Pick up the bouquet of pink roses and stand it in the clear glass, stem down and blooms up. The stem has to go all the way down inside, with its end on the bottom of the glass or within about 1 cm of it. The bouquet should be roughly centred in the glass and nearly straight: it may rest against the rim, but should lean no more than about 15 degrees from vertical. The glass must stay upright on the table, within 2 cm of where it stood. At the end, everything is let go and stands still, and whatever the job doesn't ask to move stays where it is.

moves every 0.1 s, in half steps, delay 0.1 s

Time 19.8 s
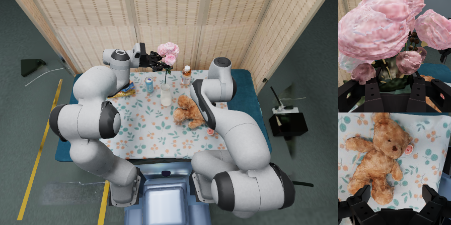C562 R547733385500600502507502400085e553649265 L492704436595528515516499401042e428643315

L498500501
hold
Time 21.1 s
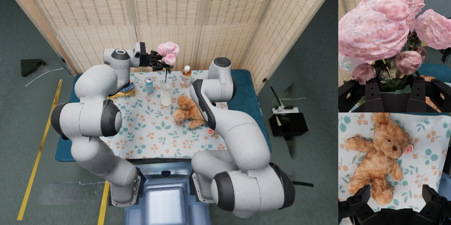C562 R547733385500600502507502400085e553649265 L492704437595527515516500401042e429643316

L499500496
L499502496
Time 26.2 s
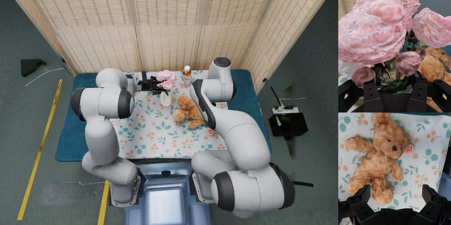C562 R547733385500600502507502400085e553649265 L488754432595528516517501401055e435653337

hold
hold
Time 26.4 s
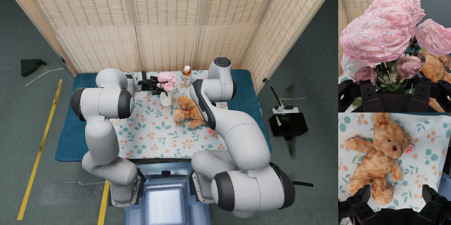C562 R547733385500600502507502400085e553649265 L488754432595528516517501401055e435653337

hold
hold
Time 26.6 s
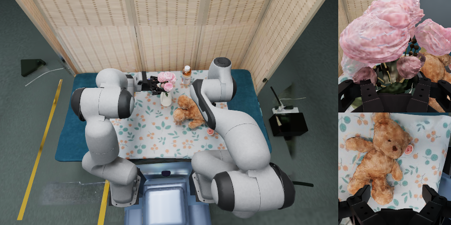C562 R547733385500600502507502400085e553649265 L488754432595528516517501401055e435653337

hold
hold
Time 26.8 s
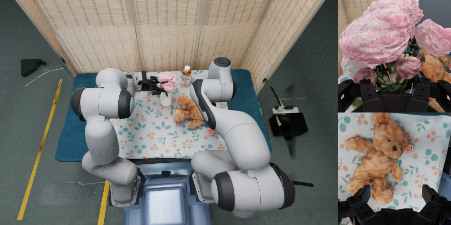C562 R547733385500600502507502400085e553649265 L488754432595528516517501401055e435653337

hold
hold
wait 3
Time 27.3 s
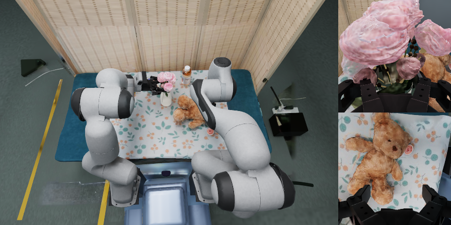C562 R547733385500600502507502400085e553649265 L488754432594528516516501401055e435652337

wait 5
L487498495
L473500494
L443500489
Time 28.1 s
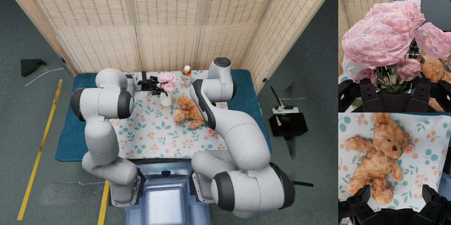C562 R547733385500600502507502400085e553649265 L487754432594529516516501401055e434652336

L417498487
L425498487
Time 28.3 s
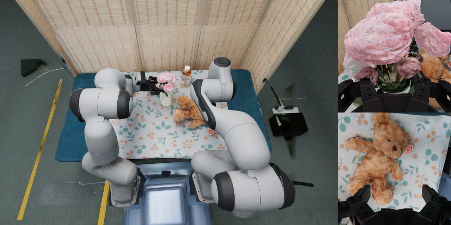C562 R547733385500600502507502400085e553649265 L483754432594530516517502401055e433652336

L418494483
L418490481500502492500
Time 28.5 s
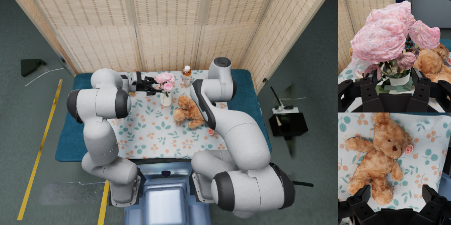C562 R547733385500600502507502400085e553649265 L476755431593531517518501402055e431651335

L417488478502504492500
L421484479502504492500
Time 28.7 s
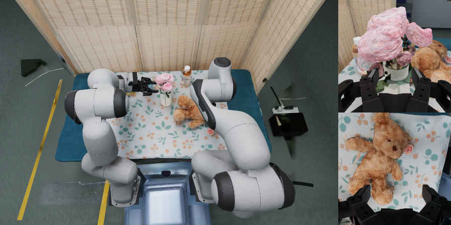C562 R547733385500600502507502400085e553649265 L470754430594531517518500402055e430651335

L428480481501504494500
L443478482503504495500
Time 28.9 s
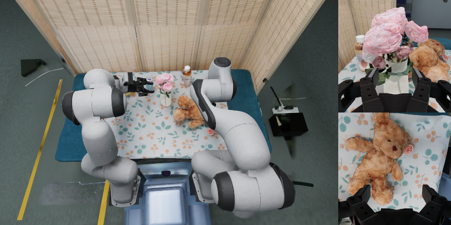C562 R547733385500600502507502400085e553649265 L464754429594531517518500402055e428651335

L454480485503504495500
L466482486502504492500
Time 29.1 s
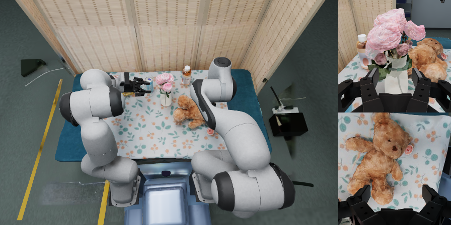C562 R547733385500600502507502400085e553649265 L460753428594531517518501402055e426651334

L476486488502504492500
L480488489502502492500
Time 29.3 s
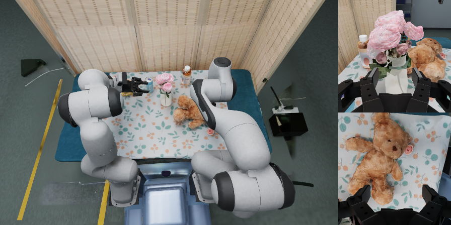C562 R547733385500600502507502400085e553649265 L458752428594531517517501402055e426650334

L482488490501502494500
L480486489501504494500
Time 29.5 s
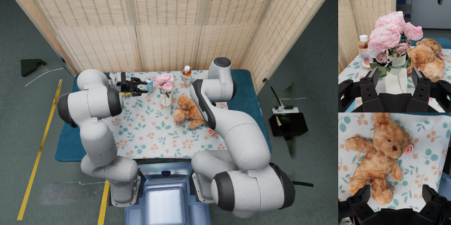C562 R547733385500600502507502400085e553649265 L457752428594531517518501402055e425650334

L478484489501504494500
L478484491501504494500
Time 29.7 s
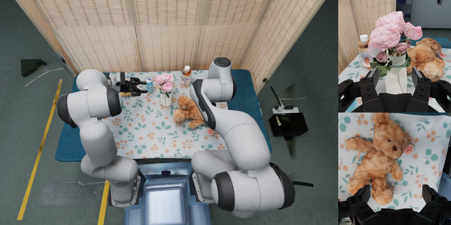C562 R547733385500600502507502400085e553649265 L456751427594531517517501402055e425650333

L479486491501502494500
L487488493501502494500
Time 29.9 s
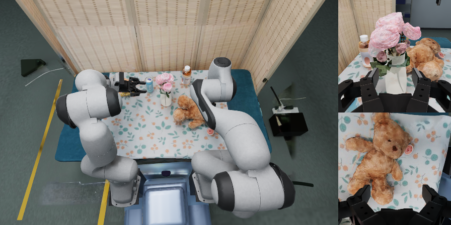C562 R547733385500600502507502400085e553649265 L454751427594531517517501402055e425650333

L491490494499502494500
L496492493499504494500
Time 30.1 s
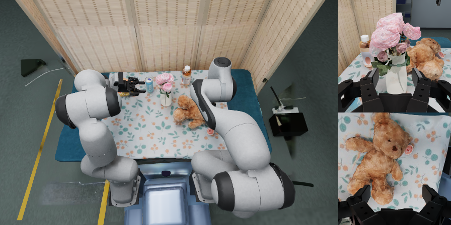C562 R547733385500600502507502400085e553649265 L454750427594531517518501402055e424650333

L496492493499504494500
L496492493499504494500
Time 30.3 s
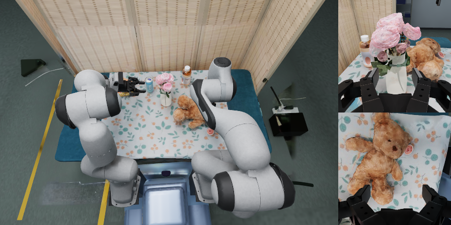C562 R547733385500600502507502400085e553649265 L454750427594531517517501402055e424650333

L495492495499502494500
L495496497
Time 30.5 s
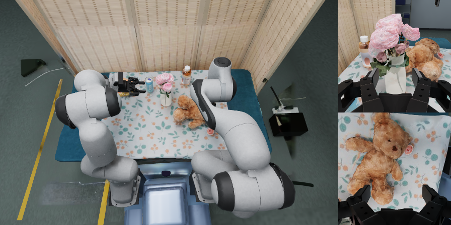C562 R547733385500600502507502400085e553649265 L454749426594530516517501401055e424650333

L496498499
hold
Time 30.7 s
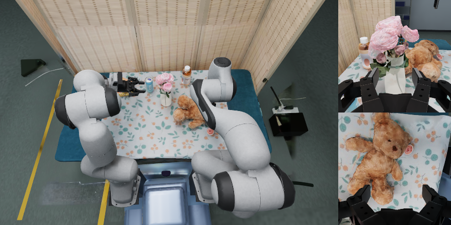C562 R547733385500600502507502400085e553649265 L453749426594529516517501401055e424650333

L501504502
L501506502
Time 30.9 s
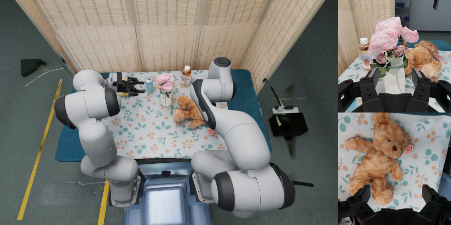C562 R547733385500600502507502400085e553649265 L453749426595528516517501401055e424650333

L501506502
L501506502
L501506502
L501504502
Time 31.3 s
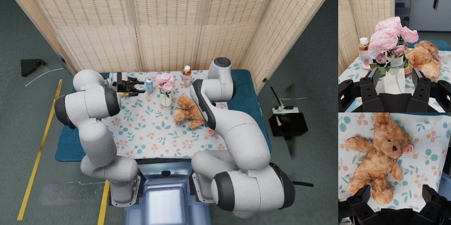C562 R547733385500600502507502400085e553649265 L453749426595528516517500401055e424650333

L501502504
hold
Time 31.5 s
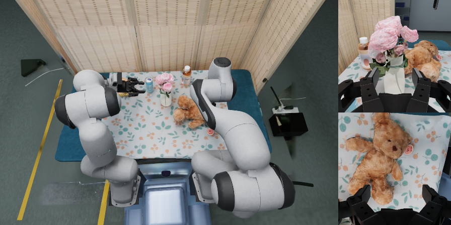C562 R547733385500600502507502400085e553649265 L453749426595528516517500401055e424650333

L501500504
L501500504
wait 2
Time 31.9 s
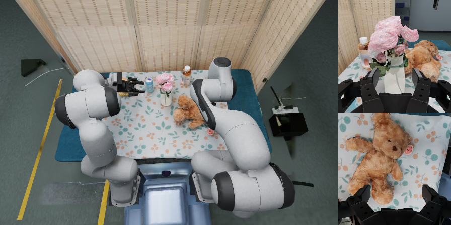C562 R547733385500600502507502400085e553649265 L453749426595528516517500401055e424650333

hold
hold
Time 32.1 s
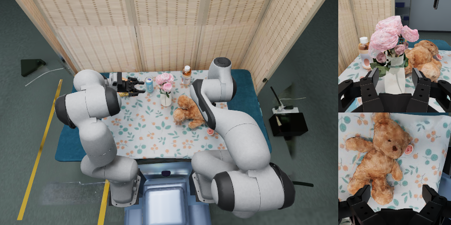C562 R547733385500600502507502400085e553649265 L453749426595528516517500401055e424650333

hold
hold
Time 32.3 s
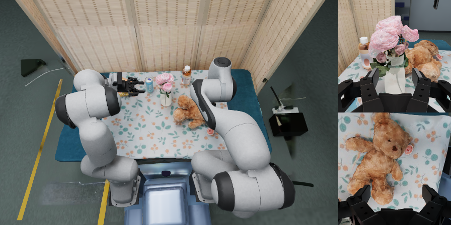C562 R547733385500600502507502400085e553649265 L453749426595528516517500401055e424650333

hold
hold
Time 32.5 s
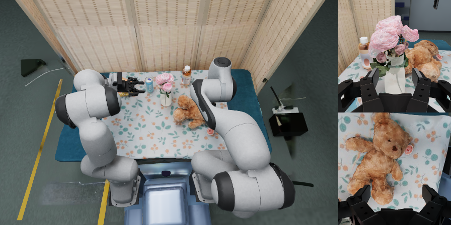C562 R547733385500600502507502400085e553649265 L453749426595528516517500401055e424650333

hold
hold
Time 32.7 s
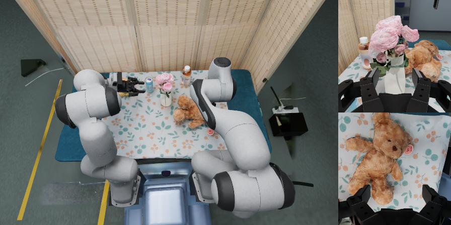C562 R547733385500600502507502400085e553649265 L453749426595528516516500401055e424650333

hold
hold
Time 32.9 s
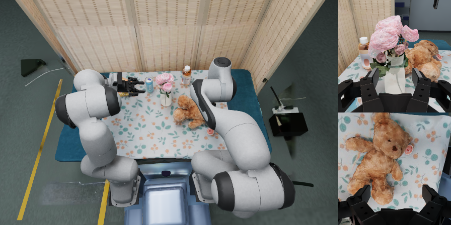C562 R547733385500600502507502400085e553649265 L453749426595528516516500401055e424650333

hold
hold
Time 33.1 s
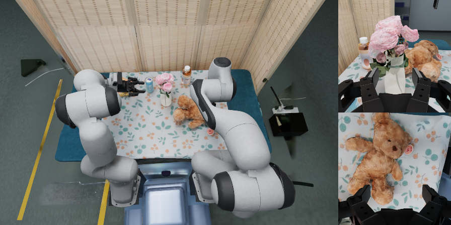C562 R547733385500600502507502400085e553649265 L453749426595528516516501401055e424650333

hold
hold
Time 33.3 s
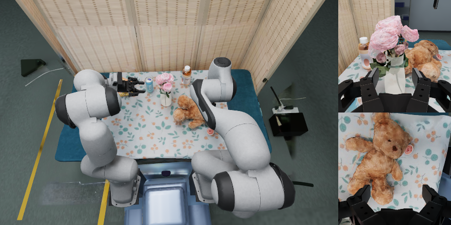C562 R547733385500600502507502400085e553649265 L453749426595528516516501401055e424650333

done
